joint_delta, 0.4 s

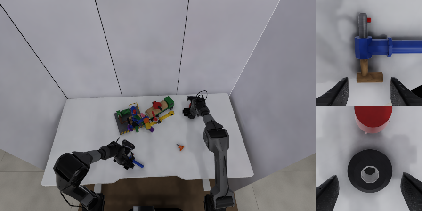R joints 9 138 -109 -3 53 9, 521 -238 37, 24 0 -97, 2 -100 0, 73. L joints -34 93 -36 -2 36 -1, 190 172 37, -3 -4 -100, -50 -86 5, 48. Camera -105 -28 1071, 56 1 -83, 2 -100 -1

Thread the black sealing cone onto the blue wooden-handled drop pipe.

R501518496493474506499 L501529511493458504499
